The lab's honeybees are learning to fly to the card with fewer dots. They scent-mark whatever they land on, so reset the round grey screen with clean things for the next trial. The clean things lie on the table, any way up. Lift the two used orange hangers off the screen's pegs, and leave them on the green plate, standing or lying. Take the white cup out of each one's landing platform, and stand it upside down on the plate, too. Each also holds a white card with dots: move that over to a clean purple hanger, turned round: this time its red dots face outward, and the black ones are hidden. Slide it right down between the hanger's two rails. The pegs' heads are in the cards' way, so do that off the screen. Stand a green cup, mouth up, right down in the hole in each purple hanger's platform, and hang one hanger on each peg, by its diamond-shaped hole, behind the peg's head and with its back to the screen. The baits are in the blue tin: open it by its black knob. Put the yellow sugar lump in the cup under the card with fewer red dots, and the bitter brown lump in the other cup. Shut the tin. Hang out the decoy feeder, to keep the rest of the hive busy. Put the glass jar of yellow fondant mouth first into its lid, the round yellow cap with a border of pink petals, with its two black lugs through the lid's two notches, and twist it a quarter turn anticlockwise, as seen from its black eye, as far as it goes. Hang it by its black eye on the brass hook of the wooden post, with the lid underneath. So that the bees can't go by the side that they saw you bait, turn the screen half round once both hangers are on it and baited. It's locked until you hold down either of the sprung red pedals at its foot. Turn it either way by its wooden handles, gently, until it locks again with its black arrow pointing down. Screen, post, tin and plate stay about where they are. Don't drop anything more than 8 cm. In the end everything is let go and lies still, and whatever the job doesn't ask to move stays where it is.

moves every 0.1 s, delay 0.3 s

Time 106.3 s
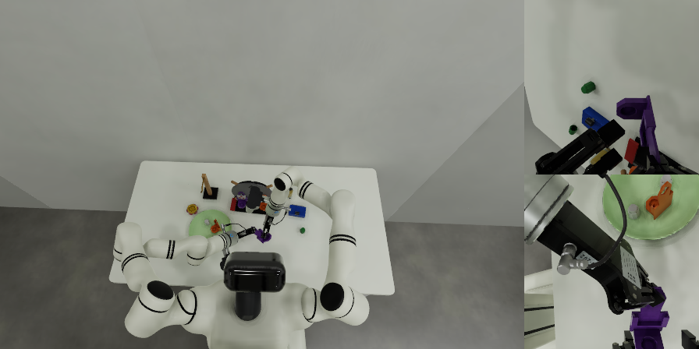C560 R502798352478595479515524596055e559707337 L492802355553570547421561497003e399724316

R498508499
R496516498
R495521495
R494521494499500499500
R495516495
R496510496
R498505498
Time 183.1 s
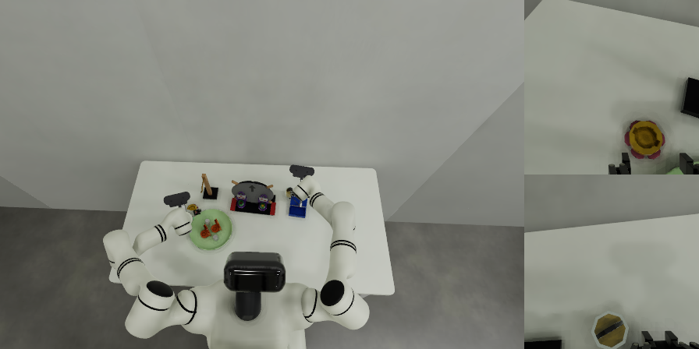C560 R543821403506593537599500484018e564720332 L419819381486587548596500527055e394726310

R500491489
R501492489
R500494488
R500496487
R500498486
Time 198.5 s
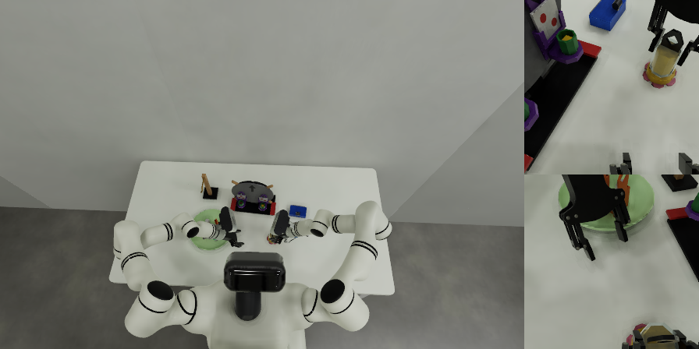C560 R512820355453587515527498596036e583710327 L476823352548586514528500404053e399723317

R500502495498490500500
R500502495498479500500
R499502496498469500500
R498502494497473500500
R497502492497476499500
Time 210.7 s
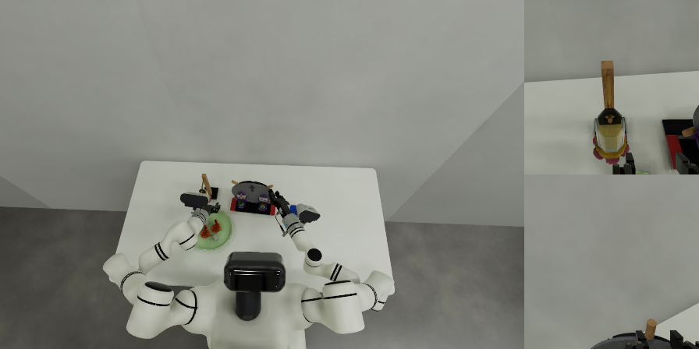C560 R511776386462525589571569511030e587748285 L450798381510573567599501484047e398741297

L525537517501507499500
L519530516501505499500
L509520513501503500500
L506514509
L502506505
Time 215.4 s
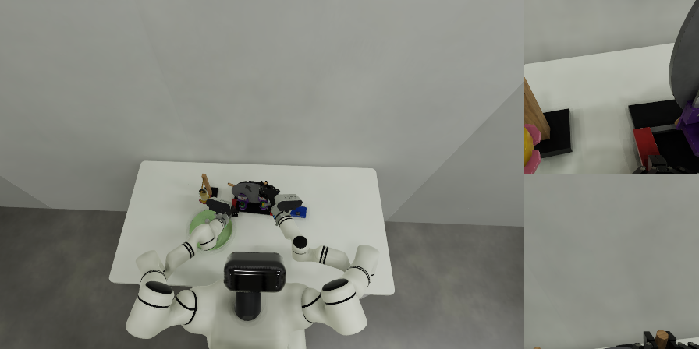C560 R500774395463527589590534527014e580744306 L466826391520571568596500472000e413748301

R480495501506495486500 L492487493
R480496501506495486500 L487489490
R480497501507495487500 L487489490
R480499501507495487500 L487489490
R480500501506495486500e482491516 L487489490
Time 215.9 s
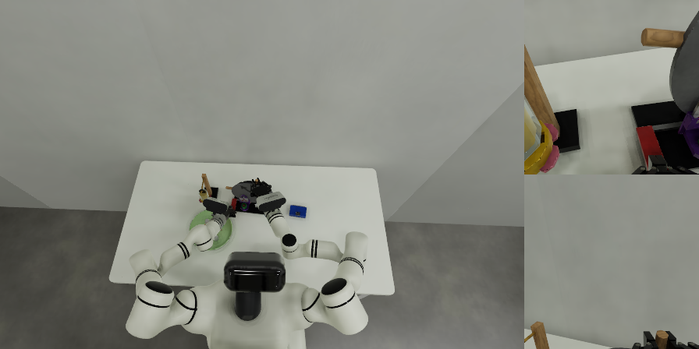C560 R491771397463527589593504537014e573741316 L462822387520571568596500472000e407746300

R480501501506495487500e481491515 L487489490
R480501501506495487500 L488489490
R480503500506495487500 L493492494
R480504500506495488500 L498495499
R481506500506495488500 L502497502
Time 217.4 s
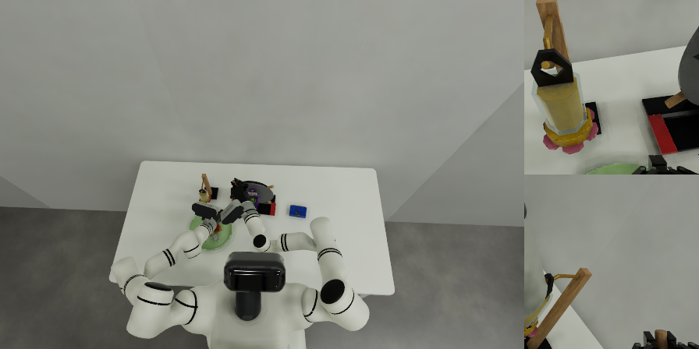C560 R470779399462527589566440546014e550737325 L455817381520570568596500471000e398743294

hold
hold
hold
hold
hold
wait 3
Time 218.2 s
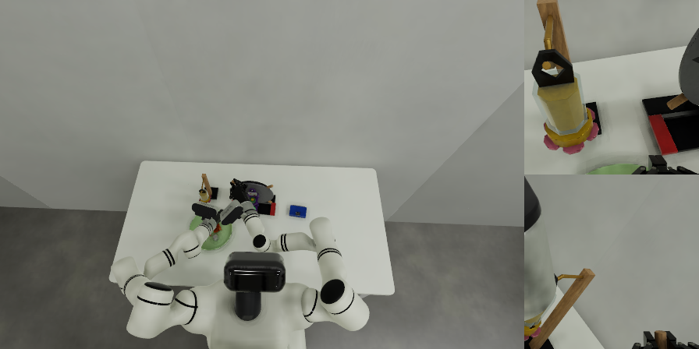C560 R470779399462526589566440546014e550737325 L455817381520570568596500471000e398743294

R501500500500500500515 L500495499
R501500499500500499515 L500490498
R504499495500501499510 L491484498
R506497491 L482480497
R508496484 L468481498
R512494480 L459486498
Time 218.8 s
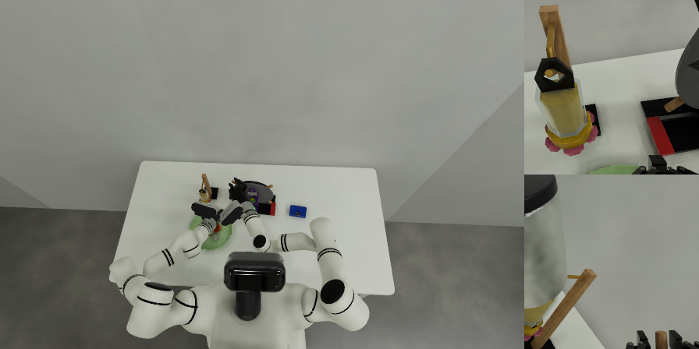C560 R470778398462527588565440546028e551738325 L454813381521570568596500471000e395740294

R519489479494505512500e523513487 L461489500
R527485481488510525500e530517481 L468491500
R541489485483513533500 L479494500
R549492488481514537500 L485496499
R556497494481515538500 L493498499
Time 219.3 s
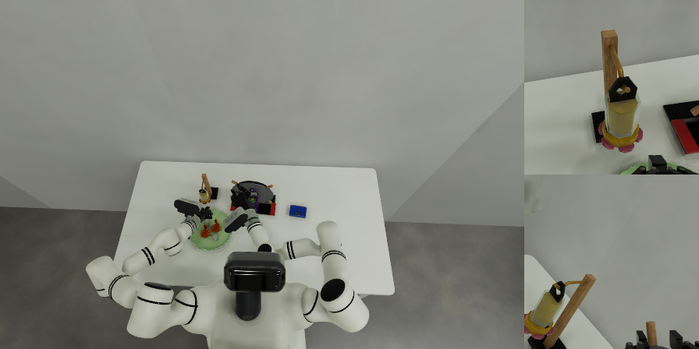C560 R476773387462527588578457547028e560741319 L439805381521570568596500471000e385730291

R556501495481514538500 L497500500
R557507500482513538500 L500500500
R556510504483513539500
R540517510487511531500
R524521515490508524500
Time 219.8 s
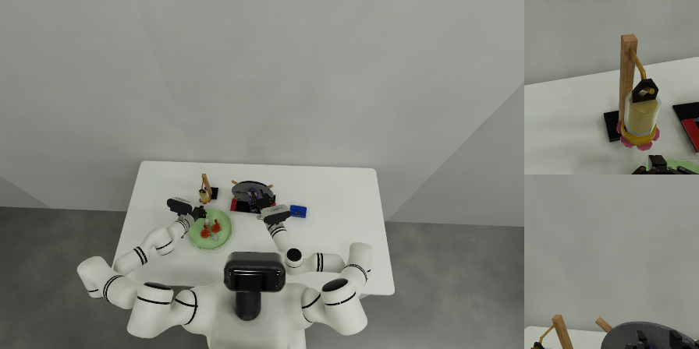C560 R499770383461528588589537527028e580746303 L435804381520570568596500471000e383727290

R504515516494504513500
R495509517499501503500
R488503518
R490504518e490500518
R493501511e495498514
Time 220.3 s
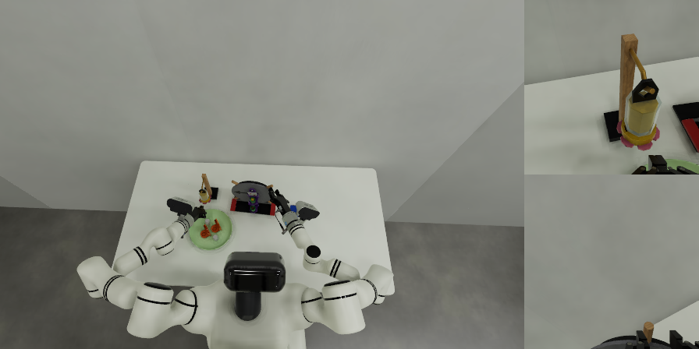C560 R510778390462527588571570509028e587747291 L435804381520570568596500471000e383727290

R497499504
hold
hold
hold
hold
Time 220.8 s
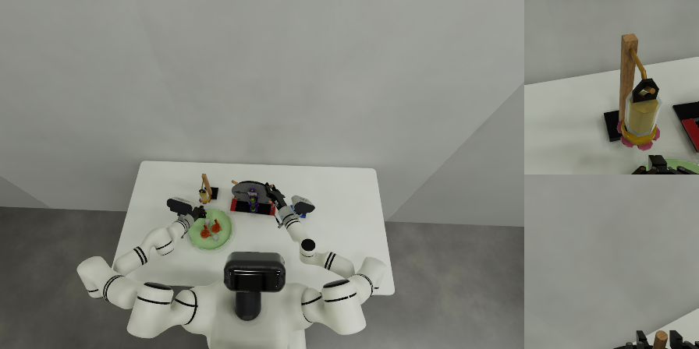C560 R507779394462526589571570510028e584747295 L435804381520570568596500471000e383727290

hold
R500500500500500500485
R500500500500500500485
R500500500500500500490
hold
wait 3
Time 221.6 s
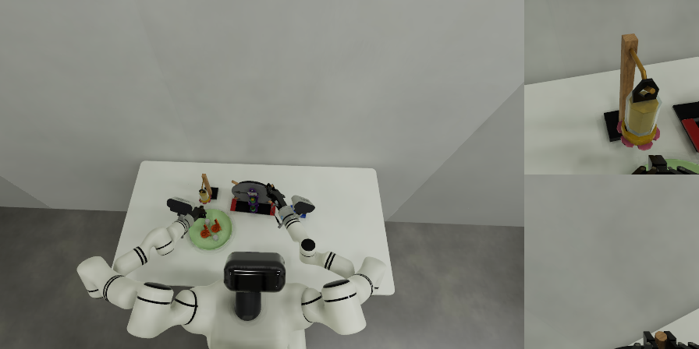C560 R507779394462526589571570510014e584747296 L435804381520570568596500471000e383727290

R498498500501499497500
R496496500502498494500
R492492501504497491500
R490490502506496488500
R487489501507495486500
R486489501507495486500
R484489501508495486500
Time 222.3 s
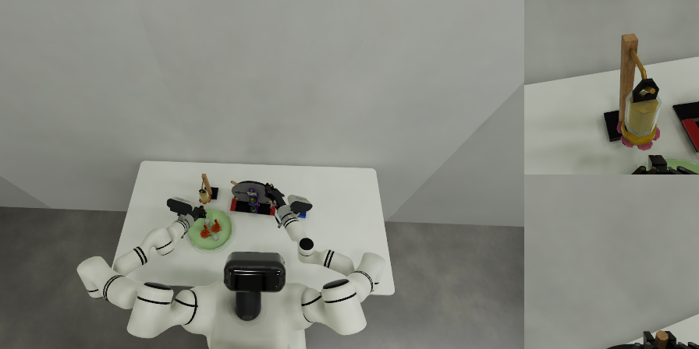C560 R505777395462527588579559516014e583745301 L435804381520570568596500471000e383727290

R483490502508495485500
R482491501507495485500
R481492501507495485500
R480493501507495486500
R480494501507494486500
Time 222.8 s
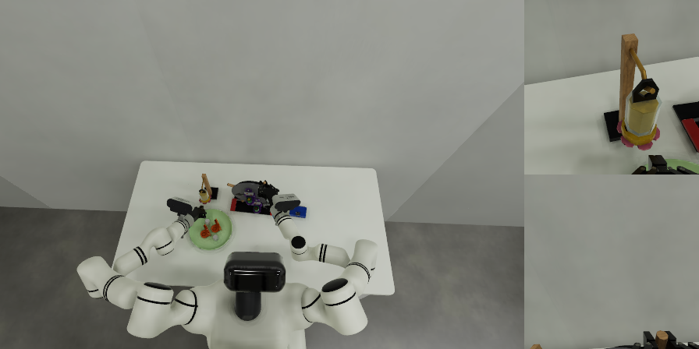C560 R499773396463527589591531529014e579742310 L435804381520570568596500471000e383727290

R480496501506495486500
R480498501506495487500
R479499500506495487500
R480500500506495487500
R479501499506495487500
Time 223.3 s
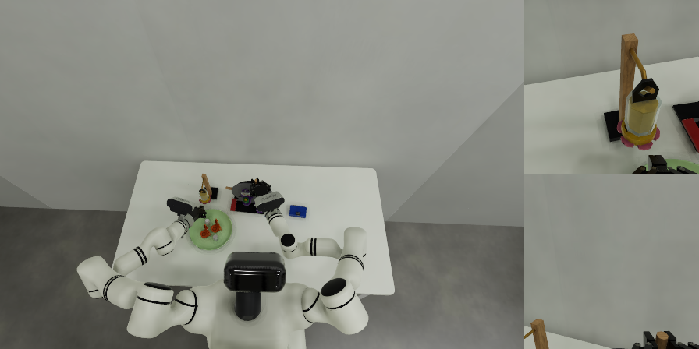C560 R490771397462527589592501539014e572738318 L435804381520570568596500471000e383727290

R479502499506495487500
R479504499505495488500
R479505499505495488500
R480507499506495487500
R481507499506495488500
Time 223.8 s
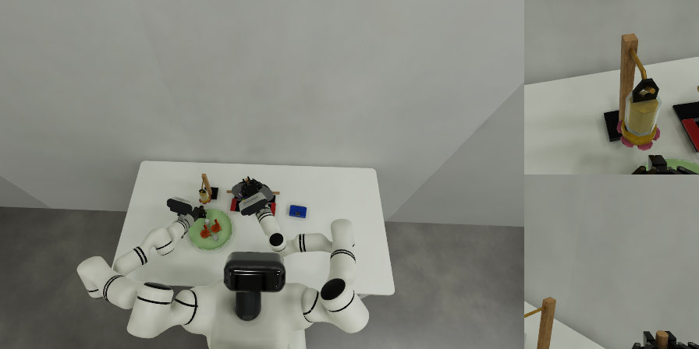C560 R482772398462526589586474544014e563736324 L435804381520570568596500471000e383727290

R482508498505496489500
R483508498505496489500
R484509498504496489500
R486509498504496490500e488506496
R488508498503497493500e492508495
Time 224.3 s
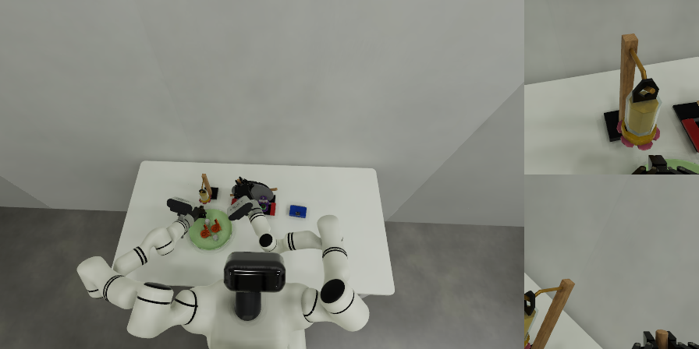C560 R474776399463526589574450546014e554735326 L435804381520570568596500471000e383727290

R491507497502498495500
R493505497501498497500
R494503497500498498500
R496502498
hold
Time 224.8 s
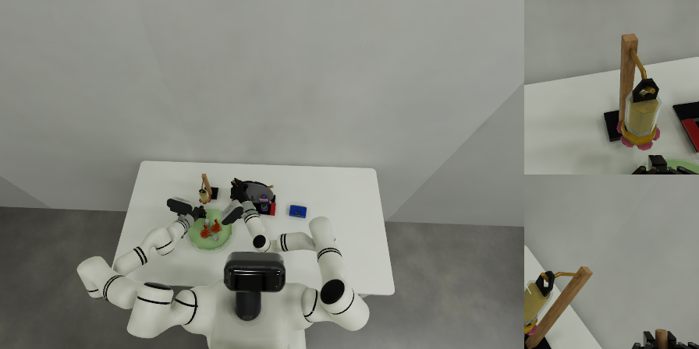C560 R470779399463526589565439545014e550737325 L435804381520570568596500471000e383727290

hold
hold
R499501499500500500540
R500500499500500500540
R502498494500500500533
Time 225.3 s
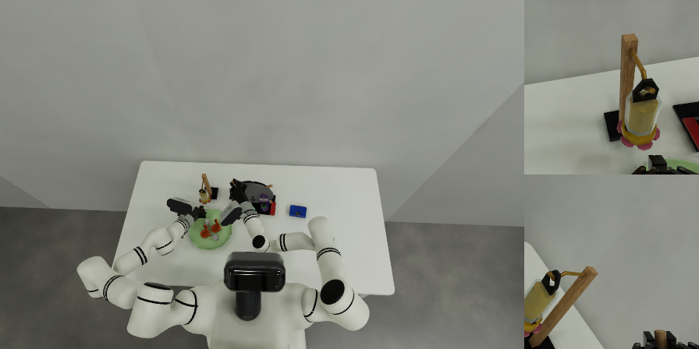C560 R469779399462526589564438546014e549736325 L435804381520570568596500471000e383727290

R505497490500500500514
R509496484500500500505
R512493480e516510492
R519484490499502503500e524505494
R526476502497503506500
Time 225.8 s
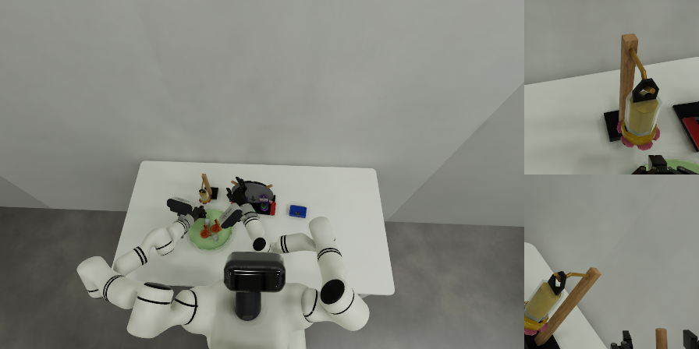C560 R470778394461527588563438547059e552737325 L435804381520570568596500471000e383727290

R540476508497504507500
R549481508497504507500
R556489507497504507500
R557492505497504507500
R558498501496504507500
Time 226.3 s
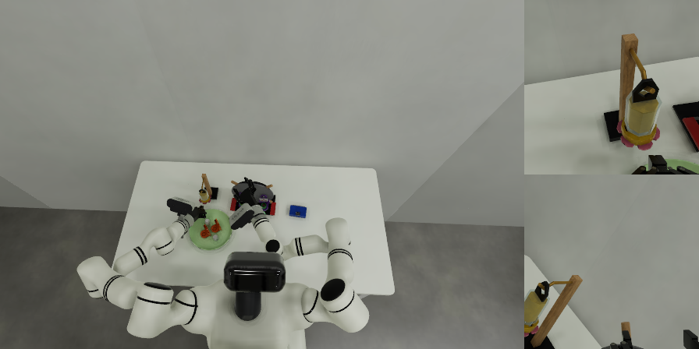C560 R483769391461527588570447548059e567735322 L435804381520570568596500471000e383727290

R557501499496504507500e550491469
R557506495497504507500e547493462
R555510490497504507500
R545512487497503505500
R536512487498502504500
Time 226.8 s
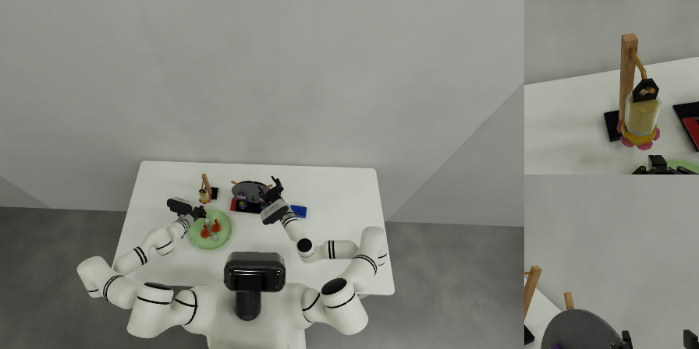C560 R509767390461526588580463546059e589730311 L435804381520570568596500471000e383727290

R523508490499501503500
R516507493499501501500
R508502497
R504501500
R502499501
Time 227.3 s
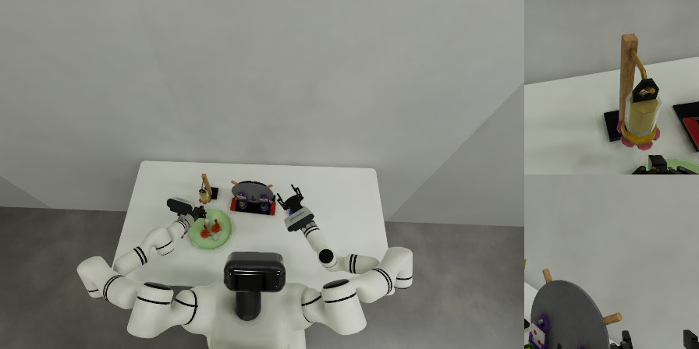C560 R524772384461527588584472546059e601728298 L435804381520570568596500471000e383727290

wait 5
L500500500500500500540
L500500500500500500540
L500500500500500500540
L500500500500500500531
L500500500500500500519
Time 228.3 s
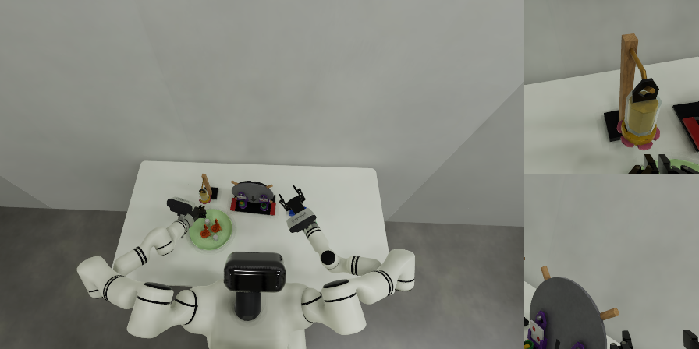C560 R525772384462527588584471545059e602728296 L435804381520570568596500471028e383727290

L500500500500500500509
hold
hold
hold
hold
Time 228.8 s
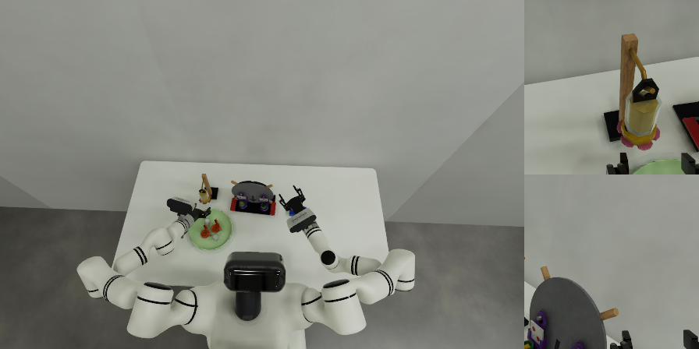C560 R525772384462527588584471545059e602728296 L435804381520570568596500471059e383727290

hold
hold
hold
hold
hold
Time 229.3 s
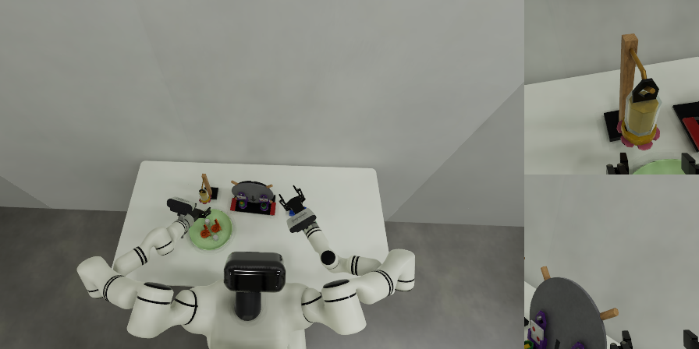C560 R525772384462527588584471545059e602728296 L435804381520570568596500471059e383727290

hold
hold
hold
hold
hold
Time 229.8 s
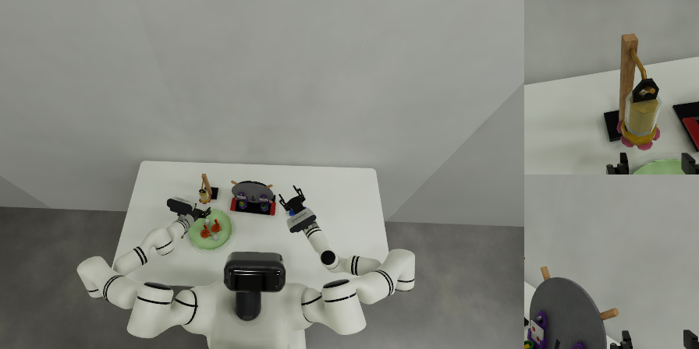C560 R525772384462527588584471545059e602728296 L435804381520570568596500471059e383727290

hold
hold
hold
hold
hold
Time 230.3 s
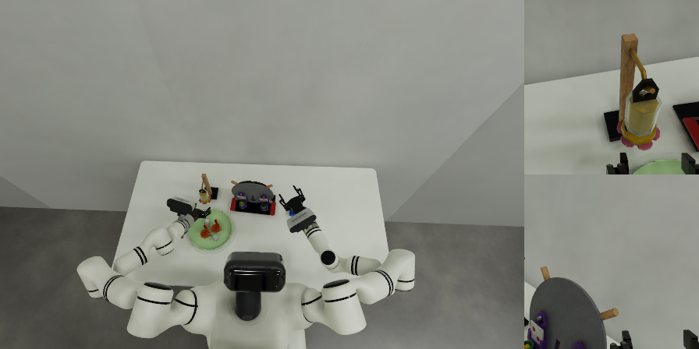C560 R525772384462527588584471545059e602728296 L435804381520570568596500471059e383727290

done
